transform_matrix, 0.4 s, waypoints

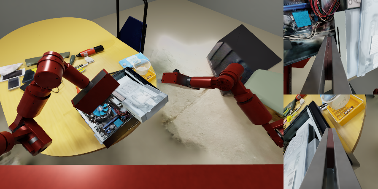R 576 -100 151, 58 56 -59, 24 -81 -54, 0. L 424 102 145, 4 -47 -88, 59 -70 40, 0. Base. Head 0 53. Camera 113 1 655, 60 -1 -80, 0 -100 1
right matrix: 0.782 0.237 0.576 0.576 -0.170 -0.808 0.564 -0.100 0.599 -0.539 -0.592 0.151; gripper: 0.000
left matrix: 0.805 0.592 0.041 0.424 0.538 -0.700 -0.469 0.102 -0.249 0.400 -0.882 0.145; gripper: 0.000
base: 0.000 0.000 0.000
head: -0.001 0.926

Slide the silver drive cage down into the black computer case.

right matrix: 0.770 0.474 0.427 0.571 0.228 -0.829 0.510 -0.085 0.596 -0.296 -0.747 0.140
left matrix: 0.817 0.576 0.025 0.412 0.521 -0.720 -0.459 0.085 -0.246 0.388 -0.888 0.134
head: 0.000 0.923
